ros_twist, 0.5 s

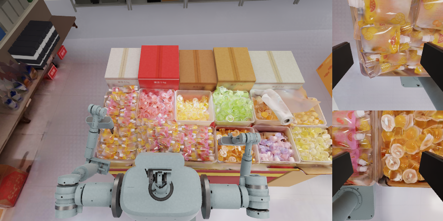R 390 -411 257, 29 1 -96, -2 -100 -1, 88. L 465 414 269, 1 1 -100, -1 -100 -1, 88. Camera -129 -34 1527, 52 2 -85, 2 -100 -2

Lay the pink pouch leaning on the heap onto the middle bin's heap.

right_twist: {linear: {x: 0.017, y: 0.073, z: 0.004}, angular: {x: 0.20, y: 0.11, z: -0.50}}
right_gripper: {position: 0.029}
left_twist: {linear: {x: -0.001, y: -0.002, z: 0.000}, angular: {x: 0.00, y: 0.00, z: 0.00}}
left_gripper: {position: 0.088}
